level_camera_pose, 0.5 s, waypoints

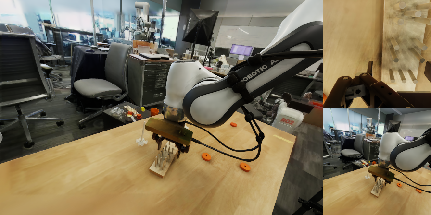R 75 383 382, 1 100 0, -90 1 43, 78. Camera 399, 6 45 89, 99 -12 0
R519596345501600500410501543078

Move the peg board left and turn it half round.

R518596346500600500410500543014
